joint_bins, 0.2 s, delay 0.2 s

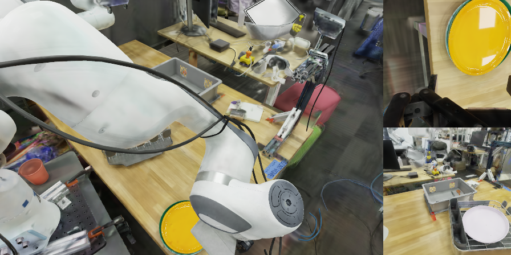R joints -46 28 0 -113 16 125 -63, 408 -365 175, -2 33 -94, -7 94 33, 88. Camera 200 -510 822, 44 55 -71, 78 -62 0

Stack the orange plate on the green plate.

128 128 128 128 128 128 128 255
